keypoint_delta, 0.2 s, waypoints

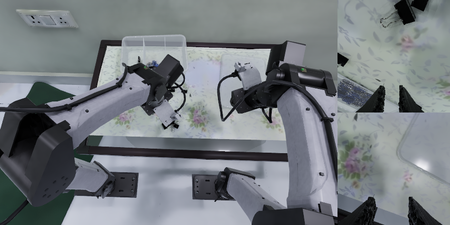R 219 499 243, -11 94 33, 95 0 31, 34. L -47 578 274, -4 96 27, -77 15 -63, 17. Camera 662, 0 93 38, 100 0 0

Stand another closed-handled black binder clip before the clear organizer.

R500500500495500499504500502 L510503471505494534518486528
